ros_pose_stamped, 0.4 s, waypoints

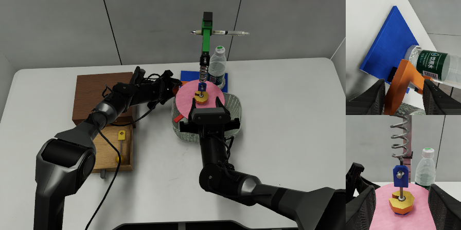R 403 -68 226, 98 3 -17, 3 -100 0, 51. L 547 13 89, 50 -67 -56, 32 -45 83, 36. Camera 11 6 880, 48 2 -88, -2 -100 -3
right_pose: {position: {x: 0.4029, y: -0.0683, z: 0.2257}, orientation: {x: -0.765, y: -0.012, z: -0.643, w: 0.011}}
right_gripper: {position: 0.0512}
left_pose: {position: {x: 0.5470, y: 0.0125, z: 0.0889}, orientation: {x: 0.839, y: 0.273, z: 0.151, w: 0.446}}
left_gripper: {position: 0.0360}

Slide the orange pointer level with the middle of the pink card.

right_pose: {position: {x: 0.4030, y: -0.0679, z: 0.2259}, orientation: {x: -0.764, y: -0.011, z: -0.645, w: 0.011}}
right_gripper: {position: 0.0519}
left_pose: {position: {x: 0.5496, y: 0.0128, z: 0.1161}, orientation: {x: 0.835, y: 0.266, z: 0.159, w: 0.455}}
left_gripper: {position: 0.0364}
